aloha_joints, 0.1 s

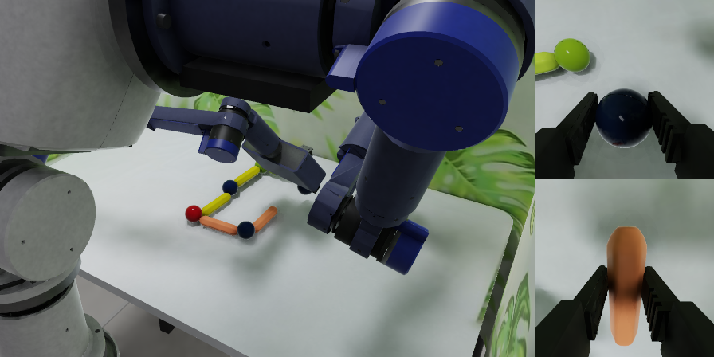R joints -47 104 94 -90 -16 109 15, 515 -240 67, -1 -1 -100, -33 -94 1, 21. L joints 26 105 -9 -67 -3 70 -68, 498 -78 55, 59 -22 -78, -30 -95 3, 35. Camera -346 -452 622, 75 41 -52, 48 -88 0
[0.452, 1.830, -0.158, -1.171, -0.060, 1.219, -1.182, 0.42, -0.817, 1.813, 1.645, -1.567, -0.278, 1.907, 0.257, 0.26]

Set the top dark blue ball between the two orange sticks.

[0.577, 1.816, -0.235, -1.239, 0.115, 1.234, -1.138, 0.29, -0.817, 1.813, 1.645, -1.567, -0.278, 1.907, 0.257, 0.12]
